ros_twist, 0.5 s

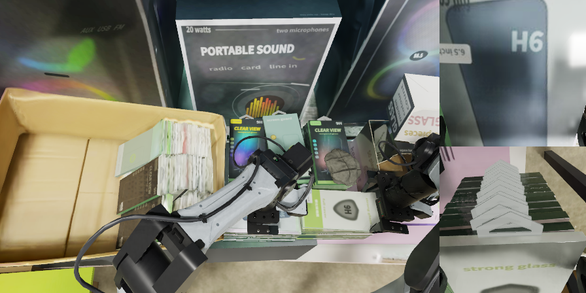R 248 -355 790, -5 22 -97, -99 9 7, 98. L 266 -84 793, 6 -1 -100, -100 7 -6, 98. Camera 48 23 1537, 47 -3 -88, -5 -100 0

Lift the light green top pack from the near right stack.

right_twist: {linear: {x: 0.000, y: 0.000, z: -0.002}, angular: {x: -0.05, y: -0.09, z: -0.01}}
right_gripper: {position: 0.098}
left_twist: {linear: {x: 0.001, y: 0.006, z: -0.008}, angular: {x: 0.03, y: 0.06, z: 0.00}}
left_gripper: {position: 0.098}
